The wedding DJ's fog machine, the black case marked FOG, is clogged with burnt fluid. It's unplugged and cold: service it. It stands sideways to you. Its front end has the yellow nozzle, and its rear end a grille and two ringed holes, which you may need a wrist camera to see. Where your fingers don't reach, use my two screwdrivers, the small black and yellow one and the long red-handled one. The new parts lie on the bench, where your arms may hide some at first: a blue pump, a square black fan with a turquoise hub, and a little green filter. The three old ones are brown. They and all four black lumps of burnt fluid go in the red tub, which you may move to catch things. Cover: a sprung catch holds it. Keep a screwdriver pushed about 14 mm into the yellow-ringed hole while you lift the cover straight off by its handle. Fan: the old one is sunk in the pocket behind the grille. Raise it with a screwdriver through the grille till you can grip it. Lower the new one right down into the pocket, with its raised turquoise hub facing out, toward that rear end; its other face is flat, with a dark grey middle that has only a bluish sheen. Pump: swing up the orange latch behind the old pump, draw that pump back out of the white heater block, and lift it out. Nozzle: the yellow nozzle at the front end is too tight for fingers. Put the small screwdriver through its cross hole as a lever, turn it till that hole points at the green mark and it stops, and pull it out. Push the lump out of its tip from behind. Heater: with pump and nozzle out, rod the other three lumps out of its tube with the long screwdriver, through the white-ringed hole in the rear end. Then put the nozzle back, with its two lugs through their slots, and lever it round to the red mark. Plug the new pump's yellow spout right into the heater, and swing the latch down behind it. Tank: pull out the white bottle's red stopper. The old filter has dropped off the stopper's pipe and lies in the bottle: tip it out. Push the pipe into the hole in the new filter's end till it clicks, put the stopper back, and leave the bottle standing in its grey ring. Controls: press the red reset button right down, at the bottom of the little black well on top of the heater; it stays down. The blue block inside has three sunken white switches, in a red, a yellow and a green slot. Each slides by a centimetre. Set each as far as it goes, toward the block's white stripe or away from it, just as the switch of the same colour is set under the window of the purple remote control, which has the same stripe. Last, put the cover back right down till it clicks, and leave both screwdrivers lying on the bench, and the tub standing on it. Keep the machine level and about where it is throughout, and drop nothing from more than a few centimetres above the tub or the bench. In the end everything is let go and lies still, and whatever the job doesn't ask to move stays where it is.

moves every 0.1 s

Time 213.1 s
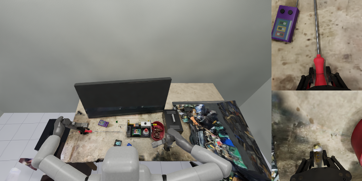C545 R572784351502600501482499598019e619687295 L391781393550586510499513401030e371696311

L499492499
R499496499 L500491500
R499491499 L499489500e500491500
R499487500 L499486500500500501540e500489500
R499485502 L499487500500501501540
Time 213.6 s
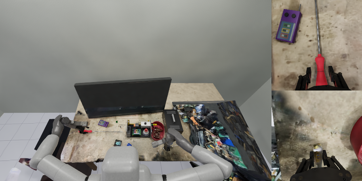C545 R572781351502600500482500598019e619687293 L391775393550586510499513401051e371693310

R499485501 L499487500500500500530
R499485501 L498488499500500500511
R499486501 L499487499
R499486502 L500486500
R499491501 L500491501
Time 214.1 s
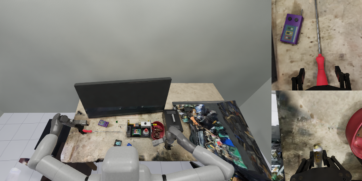C545 R572775351502600501482500598019e619687291 L391769392550586510498513401071e370691309

R499495501 L499497501e501495501
R499498500
R498499500
hold
hold
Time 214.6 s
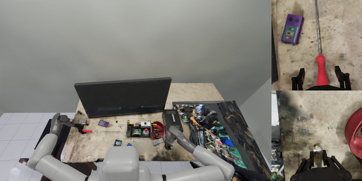C545 R572775351502600501482500598019e619687291 L391769393550586510498513401071e371690309

hold
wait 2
L505500501e501499502
L519497507e503497506
L540494514499501499500e507495513
L560491519e512492520
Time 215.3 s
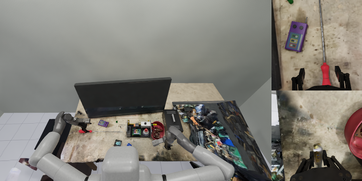C545 R572775351502600501482499598019e619687291 L398768395550586510499512401071e372689311

L576491518499503499500e516489525
L586492511498504501500e520486528
L592495502496504504500e524484529
L594497491496504506500e528482530
L590501480496505509500e532480528
